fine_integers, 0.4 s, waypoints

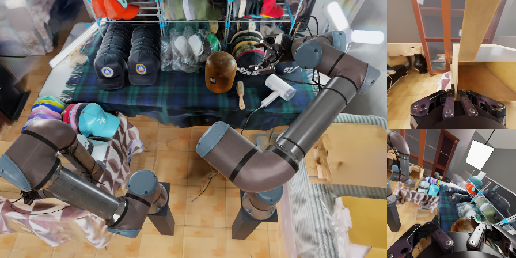R 439 -170 498, 40 73 -56, 90 -19 40, 87. L -13 828 70, 7 86 -50, 100 -8 0, 3. Camera -346 7 1198, 53 5 -85, 5 -100 -2
43875,-17028,49780,-18111,-18042,-13104,8674,-1342,82784,7014,-16581,-15268,-9527,301

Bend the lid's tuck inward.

43879,-17031,49775,-18125,-18041,-13088,8729,-1320,82731,6905,-16580,-15299,-9544,2231
